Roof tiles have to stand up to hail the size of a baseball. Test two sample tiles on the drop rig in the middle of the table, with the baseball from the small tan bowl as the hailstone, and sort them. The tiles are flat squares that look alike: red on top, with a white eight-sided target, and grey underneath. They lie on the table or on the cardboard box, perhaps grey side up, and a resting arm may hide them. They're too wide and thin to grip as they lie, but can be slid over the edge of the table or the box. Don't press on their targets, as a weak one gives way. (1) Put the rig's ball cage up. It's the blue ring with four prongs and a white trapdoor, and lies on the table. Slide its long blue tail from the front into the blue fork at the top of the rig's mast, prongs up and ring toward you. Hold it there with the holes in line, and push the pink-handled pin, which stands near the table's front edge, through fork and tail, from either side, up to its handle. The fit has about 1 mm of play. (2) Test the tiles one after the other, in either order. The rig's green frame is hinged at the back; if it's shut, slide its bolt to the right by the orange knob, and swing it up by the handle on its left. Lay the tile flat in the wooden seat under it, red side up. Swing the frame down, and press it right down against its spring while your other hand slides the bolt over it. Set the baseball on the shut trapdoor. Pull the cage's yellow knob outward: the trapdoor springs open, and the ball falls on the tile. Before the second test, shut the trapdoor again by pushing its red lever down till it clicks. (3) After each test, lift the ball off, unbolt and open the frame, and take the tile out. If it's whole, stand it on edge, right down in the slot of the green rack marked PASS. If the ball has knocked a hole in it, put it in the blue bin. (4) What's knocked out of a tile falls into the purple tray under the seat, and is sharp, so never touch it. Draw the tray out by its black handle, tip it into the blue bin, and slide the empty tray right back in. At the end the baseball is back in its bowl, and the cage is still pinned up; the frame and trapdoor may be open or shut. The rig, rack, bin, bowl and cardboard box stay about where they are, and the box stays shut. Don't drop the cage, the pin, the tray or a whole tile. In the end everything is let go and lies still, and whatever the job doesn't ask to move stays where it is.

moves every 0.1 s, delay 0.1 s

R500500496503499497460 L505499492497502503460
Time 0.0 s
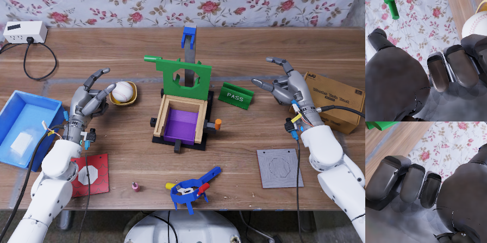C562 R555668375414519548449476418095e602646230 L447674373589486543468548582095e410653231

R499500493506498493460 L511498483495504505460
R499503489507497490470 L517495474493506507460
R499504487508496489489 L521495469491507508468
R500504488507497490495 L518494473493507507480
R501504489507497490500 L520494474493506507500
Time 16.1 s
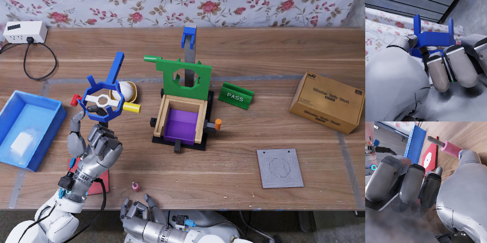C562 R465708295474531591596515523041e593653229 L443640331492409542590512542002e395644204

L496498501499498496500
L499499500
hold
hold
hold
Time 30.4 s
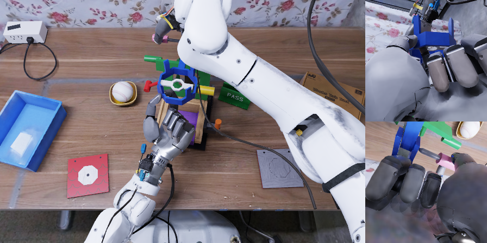C562 R484639383469595491469481407015e559607293 L487641342489410543589510544002e423661216

L501500507
L501500506
L501499506
L502500507
L502500506
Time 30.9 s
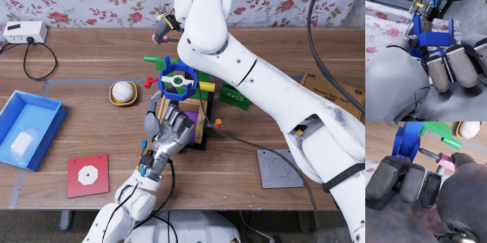C562 R484639383469595491469481407015e559607293 L487640344489410543589510544002e423661218

L502500506
L502500507
L502500506
L502500506
L502500507
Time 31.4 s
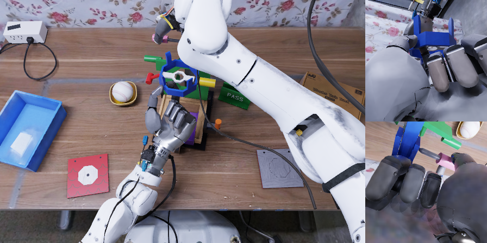C562 R484639383469595491469481407015e559607293 L488640347489410543589510544002e424661220

L501500506
L501500503
hold
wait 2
R501500500502500499490
R503501500504500499490 L500501500
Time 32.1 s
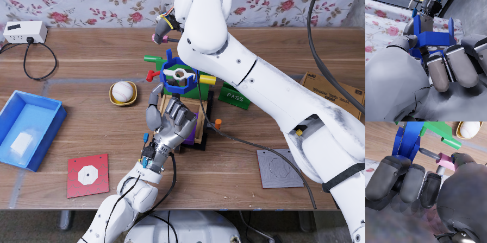C562 R484638383469595491469481407015e559607292 L488640349489410543589510544002e425661222

R502502499
R501503499
R502501499
R504501499
R506501499
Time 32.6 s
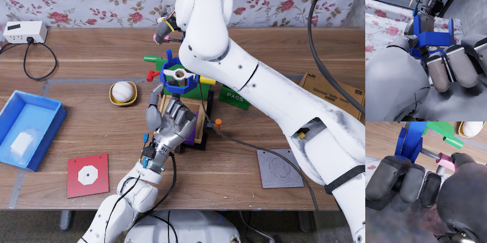C562 R485638383470595494469484406015e561608292 L488640349489410543589510544002e425661222

R506501499
R507500499
R508500499
R506500499
R506501499
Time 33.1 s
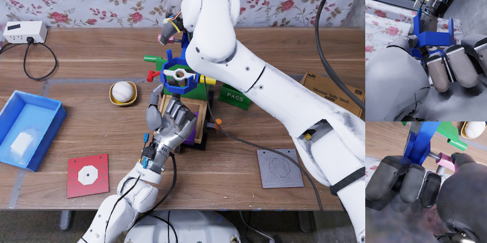C562 R488639382470595494469485406015e564608292 L488640349489410543589510544002e425661222

R507500498
R506500499e509496500
R506500499e509496500
R508500498
R507501499
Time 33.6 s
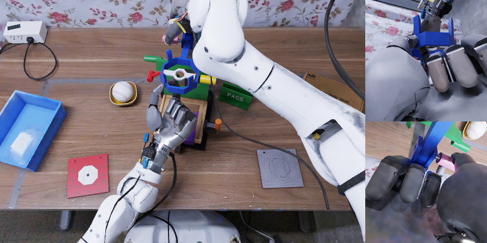C562 R491639382470595494469484406015e567608291 L488640349489410543589510544002e425661222

R506501499
R507501498
R506501499
R503501499
R500500500
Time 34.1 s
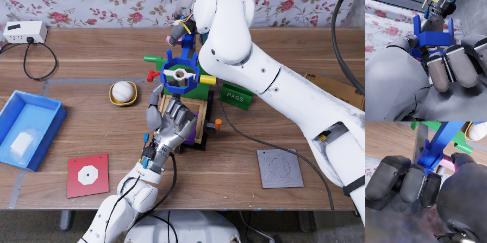C562 R493639381470595495469485406015e569608291 L488640349489410543589510544002e425661222

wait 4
R500500500500500500530 L500500500500500500515
R500500500500500500530 L500500500500500500515
R500500500500500500522 L500500500500500500510
hold
hold
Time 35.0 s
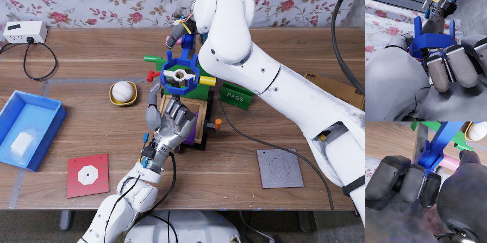C562 R493639381470595494469484406040e569608291 L488640349489410543589510544013e425661222

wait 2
R501492501
R503484502
R511474502501501501500 L502509498
R518468501501503503500 L503519496
R516474501501504503500 L503519497
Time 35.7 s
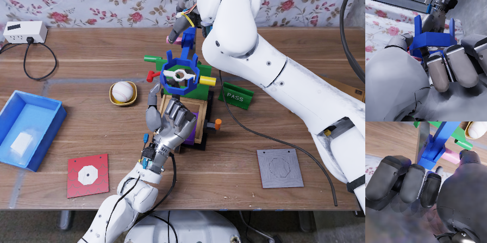C562 R496632381469595494468484407040e571606291 L488642349489410542589510544013e425661222

R522489496500504504500 L495516496
R529501491499505505500e529506490 L486512495
R537508489499507505500e533510486 L481515494
R534513489500506504500 L472511496
R530518488499505504500 L464506498
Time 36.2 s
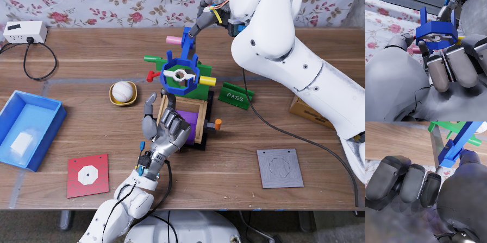C562 R509628379461592498461482410040e582606288 L484649346489410543589510544013e423660221

R529523487498505504500 L459502499
R520516491499504503500 L472499499
R519518491499504503500 L473499499
R521521489499504504500 L468499498
R526527487498505504500 L460500499
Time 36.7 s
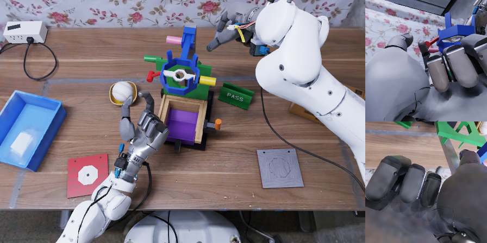C562 R520636374456590501455479413040e590615280 L468650346489410543590510544013e414657219

R518521490498503502500 L472500499
R517520490498503502500 L472501499
R520521489499504503500 L467500498
R524527486499506503500 L459500499
R517522488498504502500 L472500500
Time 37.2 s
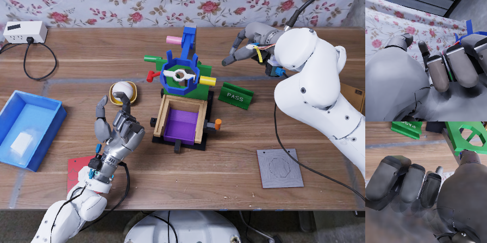C562 R531645370452587503450475417040e596623271 L452650346489410543590509544013e406653217

R515522487498504502500e502521480 L473501499
R518522487499505503500e502524476 L468501498
R520529483498505504500 L459500499
R514523487498503503500 L471500500
R516522487498504502500 L487501500
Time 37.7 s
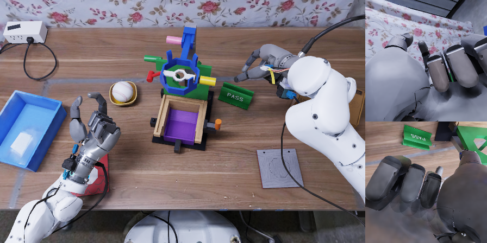C562 R539656364448585505445471421040e599633260 L437650345489410543589510544013e400649217

R518524485498506502500 L498501499
R521530481498507503500
R513521486498504502500e497518478
R512521485498504502500e495518478
R515523484498506503500
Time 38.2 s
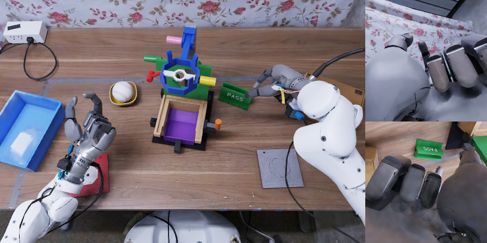C562 R547665358446584508440468427040e599641249 L435650345489410543589510544013e399648217

R520530480497508503500
R512520486498505502500
R511519485498505502500
R515522483499507503500
R519529479498508503500e487520466
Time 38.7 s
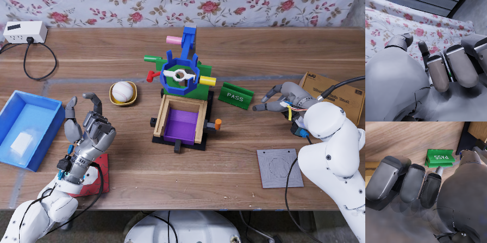C562 R555675351444582512434464434040e598647238 L435650345489410543589510544013e399648217

R511521485498505502500e488515478
R510521485497505502500
R514523483497507503500
R518529479497509503500
R511520485498506502500
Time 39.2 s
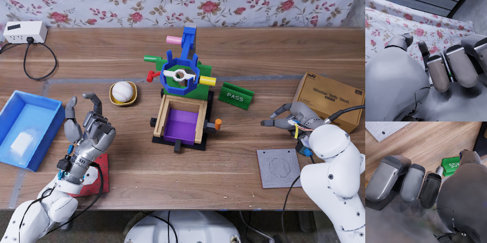C562 R562685344442580517428460444040e593653227 L435650345489410543589510544013e399648217

R509521485498507502500e482512481
R511522486498508502500e478513480
R509527483496508504500
R508523486497507503500
R506512493499504501500
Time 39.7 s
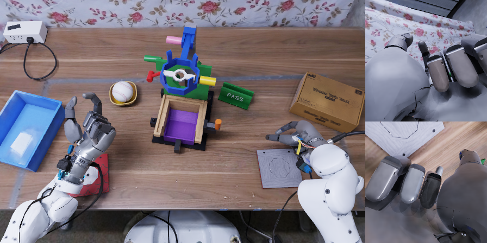C562 R567696337441578521423455454040e585658218 L435650345489410543589510544013e399648217

R502512495499502500500
R502512498500502500500e485506494
R501514497e483506493
R499512496
R500510497499501501500
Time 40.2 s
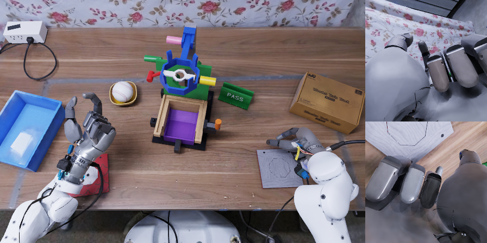C562 R569701336442578523422454458040e580660214 L435650345489410543589510544013e399648217

R501509498
R501509498
R501509498499501500500e489503497
R500507498e488503498
R498503499
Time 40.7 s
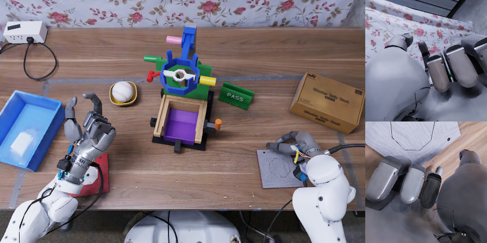C562 R569705335442578523421454459040e577661213 L435650345489410543589510544013e399648217

hold
hold
hold
R500503500
R500506500
R500507500
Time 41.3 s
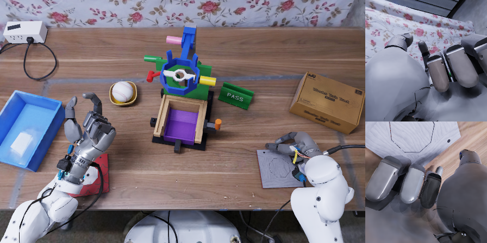C562 R569706335442578523421454459040e575662213 L435650345489410543589510544013e399648217

R500508499
R500508499
R500506498
R499507498
R499508499e492502497
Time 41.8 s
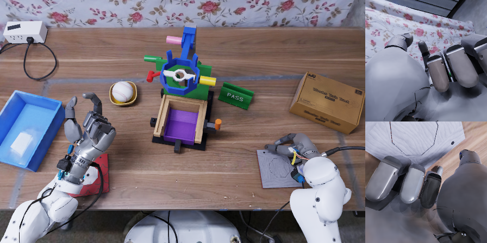C562 R569709335442578523421454459040e574662212 L435650345489410543589510544013e399648217

R499509499
R500509498
R500507498
R500500500500500500500
hold
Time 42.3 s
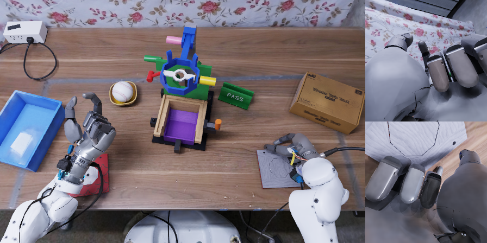C562 R569710336442578524421454458040e572662211 L435650345489410543589510544013e399648217

R500500499
hold
R500500499
R500499499
R500499491
R500499483499501501500
R501501474
R502502471
